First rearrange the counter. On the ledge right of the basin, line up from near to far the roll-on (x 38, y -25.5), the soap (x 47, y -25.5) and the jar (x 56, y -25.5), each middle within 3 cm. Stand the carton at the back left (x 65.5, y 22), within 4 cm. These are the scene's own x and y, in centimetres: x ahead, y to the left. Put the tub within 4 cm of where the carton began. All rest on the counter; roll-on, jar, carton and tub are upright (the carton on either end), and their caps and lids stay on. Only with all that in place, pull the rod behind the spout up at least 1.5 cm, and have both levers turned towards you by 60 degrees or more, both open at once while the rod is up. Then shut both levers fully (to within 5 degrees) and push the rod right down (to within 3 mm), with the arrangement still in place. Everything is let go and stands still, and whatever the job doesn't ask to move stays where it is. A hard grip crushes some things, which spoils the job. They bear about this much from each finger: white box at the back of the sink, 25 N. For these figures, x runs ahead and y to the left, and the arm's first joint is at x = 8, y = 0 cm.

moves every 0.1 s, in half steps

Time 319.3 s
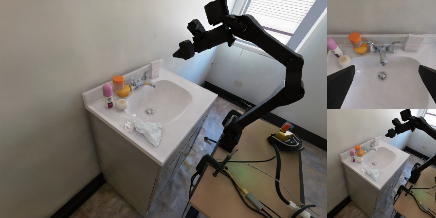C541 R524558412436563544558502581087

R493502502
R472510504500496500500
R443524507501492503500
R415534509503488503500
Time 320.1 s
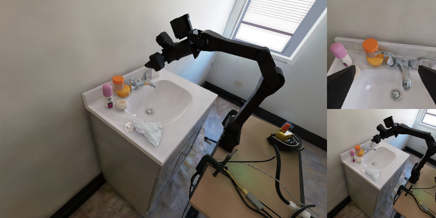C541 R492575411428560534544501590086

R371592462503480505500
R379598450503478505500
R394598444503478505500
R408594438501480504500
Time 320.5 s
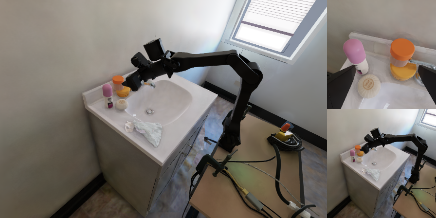C541 R469595401421557524530501595086

R427586439501484504500
R444572445501486504500
R461556456501490503500
R479532474501494503500
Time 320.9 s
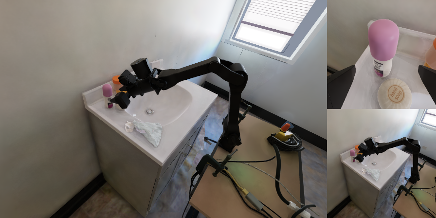C541 R459609390418555516521501598086

R493512489
hold
hold
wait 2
R491506503500500500495
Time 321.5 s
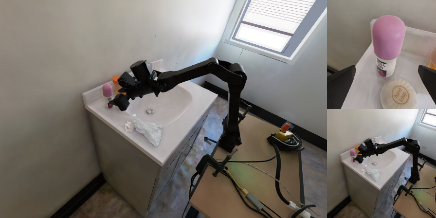C541 R458610390418555516520501598085

R481512507500500500495
R475514507500500500490
R473516506500500500490
R473514506500500500490
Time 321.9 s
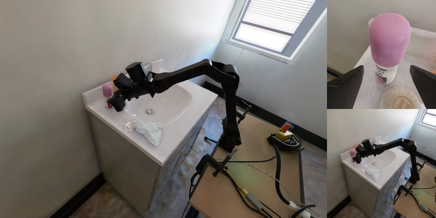C541 R454613391418555516520501598066

R482512505500500500496
R482512505500500500491
R477512506
R484506505500500500490
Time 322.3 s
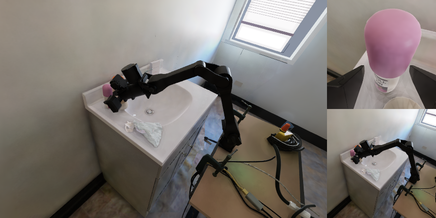C541 R450616392418555516520501598054

R496502501500500500490
R501502498500500500490
R500502500500500500490
R501500498500500500495
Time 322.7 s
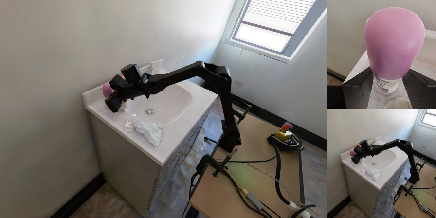C541 R450616392418555516520501598036

R501502498500500500490
R499500502500500500490
R500500500500500500490
R498498499500500500490
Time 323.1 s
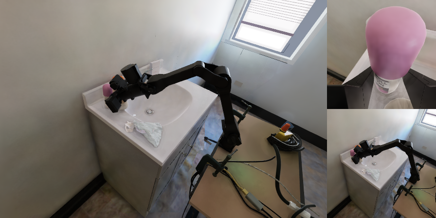C541 R450616392418555516520501598033

R500500500500500500495
R500498500499500502495
R500488500500500500495
R501478498500500500505
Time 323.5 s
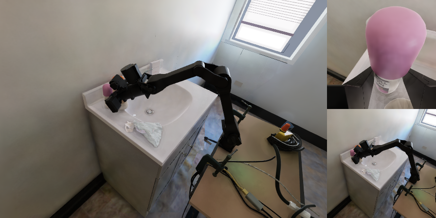C541 R450616392418555516520501598034

R504468499
R508466500
R509468499
R509470499
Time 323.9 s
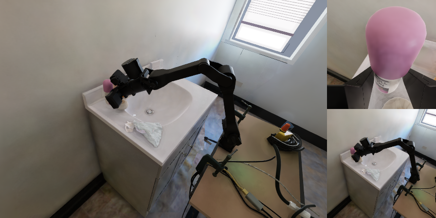C541 R451609392418555516520501598034

R509470499
R509472499
R509472499
R509470499
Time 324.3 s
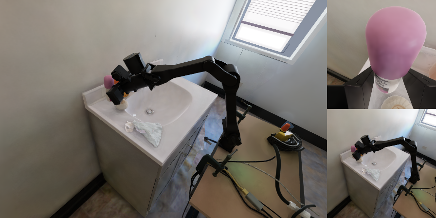C541 R453604392418555516520501598034

R507470498
R509468499
R509468499
R509470499
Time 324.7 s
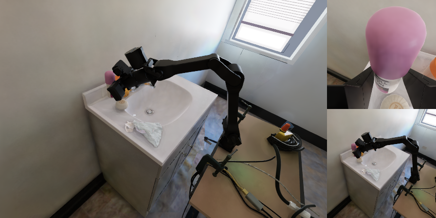C541 R454598391418555516520501598034

R509470499
R509472499
R509470499
R509468497
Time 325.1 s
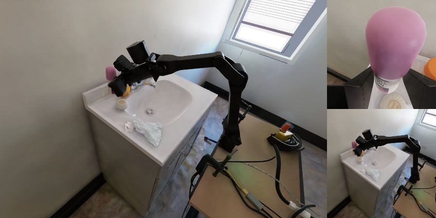C541 R456593391418555516520501598034

R509468497
R509470499
R504484499
R500494500
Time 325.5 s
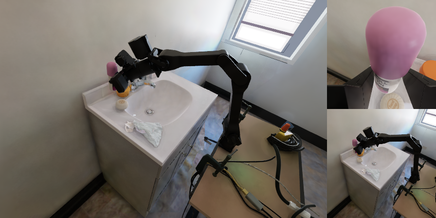C541 R457588391418555516520501598034

hold
hold
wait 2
R505500510500502500500
R521504540500508500500
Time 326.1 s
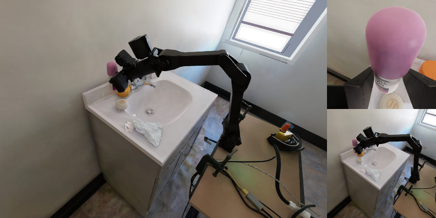C541 R458589392418555517521501598034

R545508579500518500500
R572512617500528500500
R599514640500536500500
R628520655500540500500
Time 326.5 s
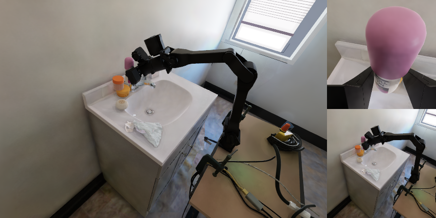C541 R474591416423555533541501591034

R654524657500546500500
R677530652500550500500
R695534634500552500500
R708536613500552500500
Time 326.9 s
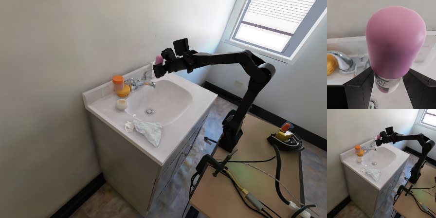C541 R510597445439555558569501572034

R712540587500552500500
R706540558500550500500
R694542535500548500500
R675540517500542500500
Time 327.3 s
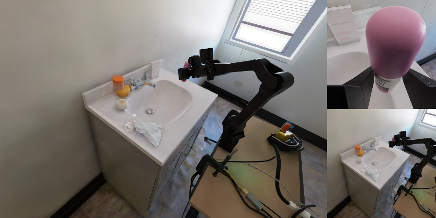C541 R551604456463555575590501544034

R650534503500538500500
R619530493500530500500
R587524489500524500500
R551514491500514500500
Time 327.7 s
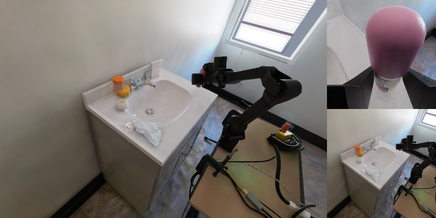C541 R573610455478555581597501526034

R520504496
hold
hold
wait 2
R500510500
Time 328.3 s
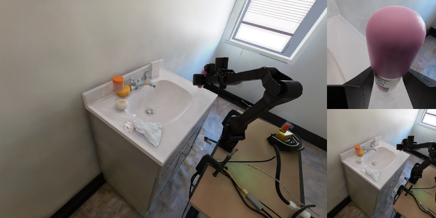C541 R574610455479555581597501524034

R499522502
R500530500
R500524500
R500518500
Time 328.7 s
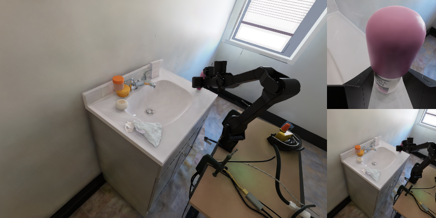C541 R574614455479554581597501524034

R500516500
R500514500
R501510498498500499536
R501506498498500499536
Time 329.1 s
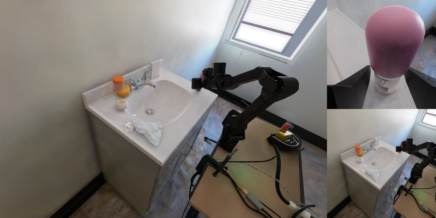C541 R574616455479555581597501524055

R500504500500500500525
hold
hold
hold
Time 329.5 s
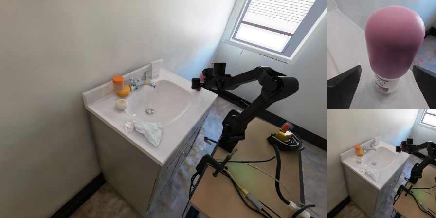C541 R574616455479554581597501524070

hold
hold
R502488494
R504478489
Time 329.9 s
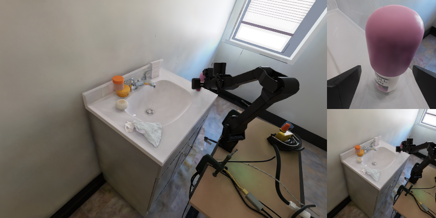C541 R574615454479555581597501524070

R502472488
R502472488
R504470489
R504472487
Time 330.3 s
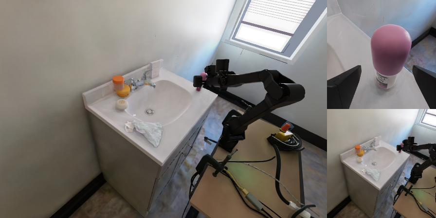C541 R575610452479555581597501524070

R504472487
R504472487
R502472488
R502472488
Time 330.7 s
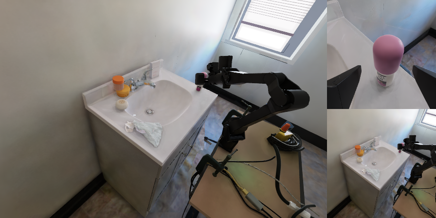C541 R575605450479555581597501524070

R504472487
R504472487
R504470489
R504472489
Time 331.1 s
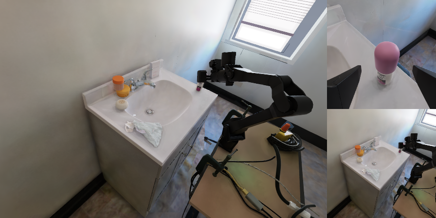C541 R576599447479555581597501524070

R502472486
R504472487
R504472487
R502470488
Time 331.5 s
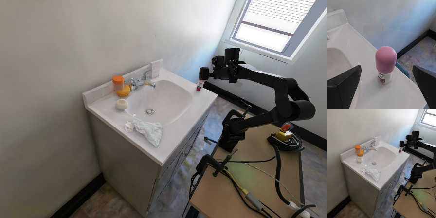C541 R577594445479555581597501524070

R500480494
R501494498
hold
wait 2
R494500500498498499500
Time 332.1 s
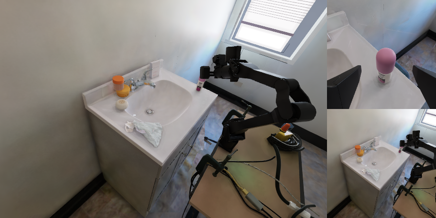C541 R577592444479555581597501525070

R474498504496494501500
R443498509492486500500
R413496511488478498500
R384498508486472498500
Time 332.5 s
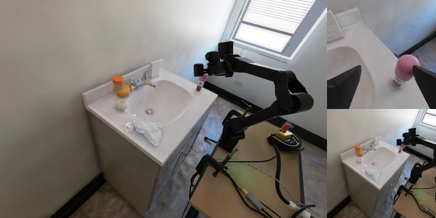C541 R563592446470560574593502536070

R358502500484468497500
R337510487480464496500
R320516467482460492500
R309524447482460490500
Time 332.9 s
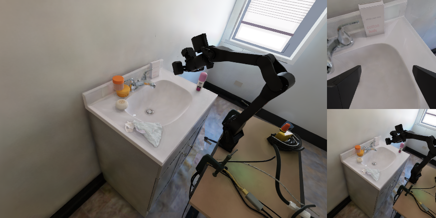C541 R530595441456570556581504558070

R306532425483458488500
R311540401483460486500
R323546382486460485500
R342550369488462484500
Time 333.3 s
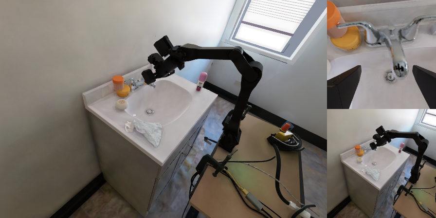C541 R493604420451580535563505578070

R366550366490466484500
R391548372494472486500
R416542386495476488500
R444532411498482493500
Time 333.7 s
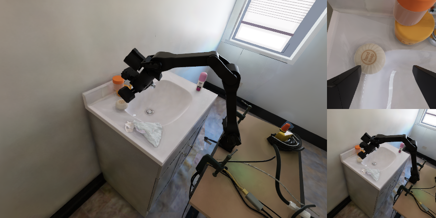C541 R473614396453586522546503588070

R469520446499490496500
R488508479
R497500497
hold
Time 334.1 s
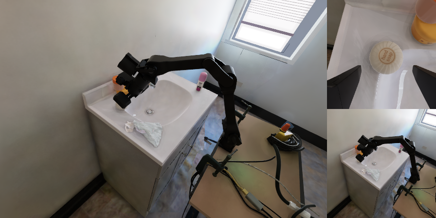C541 R471616391454587520544502590070

hold
hold
hold
R493508502
R487520507
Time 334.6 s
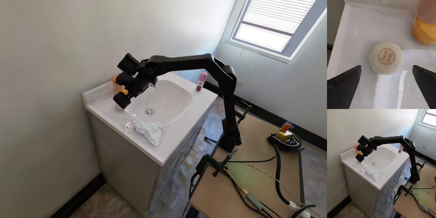C541 R470617391454586521544502590070

R485526508
R485526508
R485524508
R487520507
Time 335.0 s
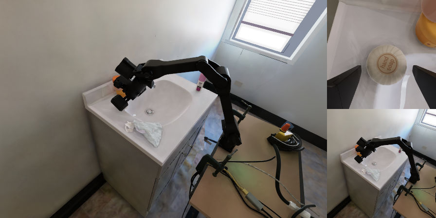C541 R467622393454586521545502589070

R490520505
R490520505
R491516503
R495510503500500500495
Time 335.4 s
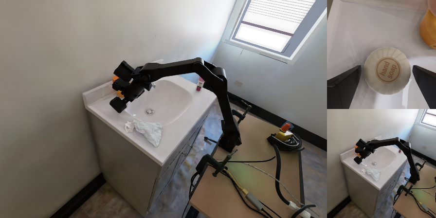C541 R466625394454586521545502589068

R497504501500500500495
R498502499500500500490
R500502500498500499490
R500502500498500499490
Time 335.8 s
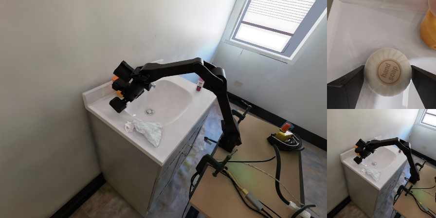C541 R465625394454586521545502589059

R500502500500500500490
R500500500500500500495
R501502498498500499495
R500488500500500500495
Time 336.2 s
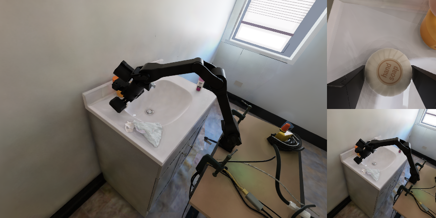C541 R465625394454587521545502589058

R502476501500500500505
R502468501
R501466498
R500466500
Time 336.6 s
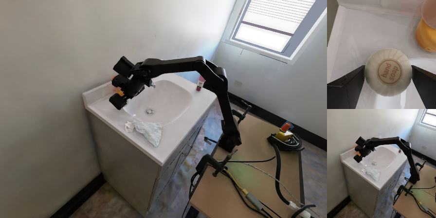C541 R466620394455587520545502589058

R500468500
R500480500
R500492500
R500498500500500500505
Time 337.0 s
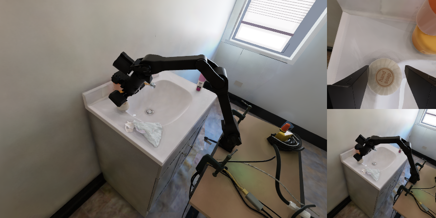C541 R466617394454587521545502589050

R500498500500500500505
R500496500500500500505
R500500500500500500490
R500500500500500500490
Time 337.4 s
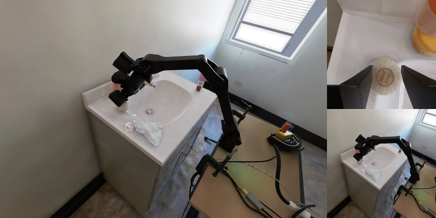C541 R466617394454587521545502589033

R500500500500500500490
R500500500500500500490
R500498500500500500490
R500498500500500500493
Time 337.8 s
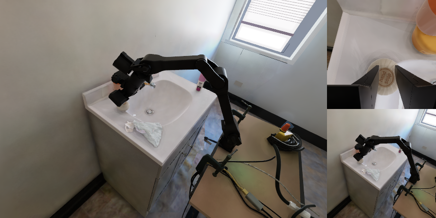C541 R466616394454587521545502589017

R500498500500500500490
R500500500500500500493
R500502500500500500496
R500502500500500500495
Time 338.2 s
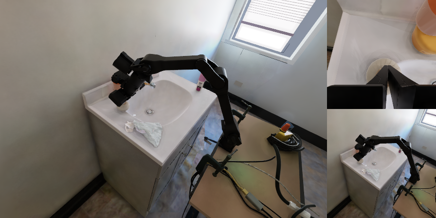C541 R466616394454587521545502589000

hold
hold
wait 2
R500500500500500500540
R500500500500500500540
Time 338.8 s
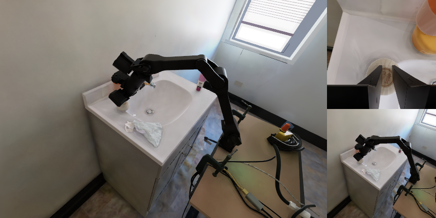C541 R466617394454587521545502589024

R500500500500500500540
R500500500500500500538
R500500500500500500523
R500500500500500500507
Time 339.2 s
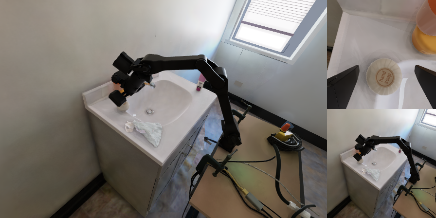C541 R466617394454587521545502589074

hold
hold
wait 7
R506508495
R514518490
